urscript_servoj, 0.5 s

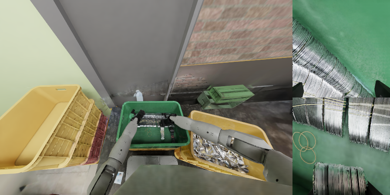R joints -34 -40 79 79 -100 -39 -20, 459 -111 389, 3 36 -93, 19 -92 -35, 41. L joints 0 11 -19 -76 81 13 -21, 579 113 406, 69 -27 -67, 46 -55 70, 79. Torso joints -501. Base. Camera 160 62 1285, 60 0 -80, 0 -100 0
servoj([-0.5994, -0.6994, 1.3833, 1.3873, -1.7488, -0.6738, -0.3568]) # right
rq_move(139) # right
servoj([0.0020, 0.1979, -0.3368, -1.3180, 1.4090, 0.2300, -0.3652]) # left
rq_move(30) # left
set_torso([-0.501])
set_base([0.000, 0.000, 0.0000])

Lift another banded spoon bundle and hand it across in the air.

servoj([-0.6111, -0.6775, 1.4647, 1.3625, -1.9046, -0.6304, -0.7518]) # right
rq_move(255) # right
servoj([0.0711, 0.0497, -0.2773, -1.1902, 1.1953, -0.0882, -0.8172]) # left
rq_move(27) # left
set_base([0.000, 0.000, -0.0001])
